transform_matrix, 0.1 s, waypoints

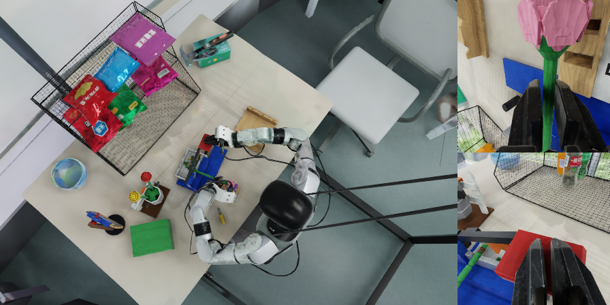R 395 -77 160, 78 54 -32, 56 -83 -2, 7. L 274 5 72, 13 -63 -77, -19 74 -64, 9. Camera 93 189 1331, 17 -23 -96, -80 -60 0
right matrix: 0.276 0.564 0.778 0.395 0.161 -0.825 0.541 -0.077 0.948 -0.024 -0.319 0.160; gripper: 0.007
left matrix: -0.975 -0.186 0.126 0.274 -0.223 0.743 -0.631 0.005 0.024 -0.643 -0.765 0.072; gripper: 0.009

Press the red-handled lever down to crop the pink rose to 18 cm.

right matrix: 0.279 0.564 0.777 0.397 0.174 -0.826 0.537 -0.082 0.944 -0.014 -0.328 0.125; gripper: 0.008
left matrix: -0.975 -0.183 0.126 0.273 -0.221 0.748 -0.626 0.004 0.021 -0.639 -0.769 0.070; gripper: 0.000
